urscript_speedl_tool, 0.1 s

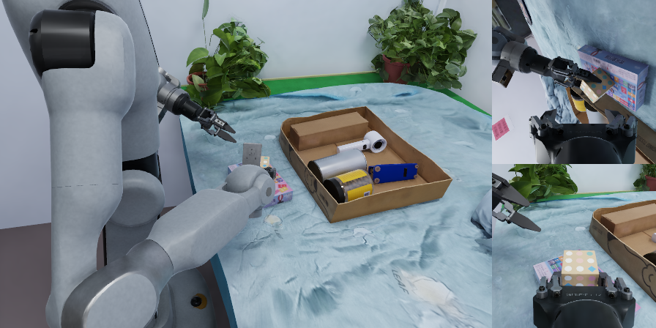R 42 611 797, 12 50 86, 99 -2 -13, 56. L -29 528 837, 84 34 -43, 1 77 64, 86. Camera 679, 0 60 80, 100 -1 0

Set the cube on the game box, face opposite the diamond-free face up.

speedl(in_tool([-0.003, -0.002, -0.003, 0.03, -0.02, 0.01]), a=5) # right
rq_move(40) # right
speedl(in_tool([0.000, 0.000, 0.000, 0.00, 0.00, 0.00]), a=5) # left
rq_move(40) # left
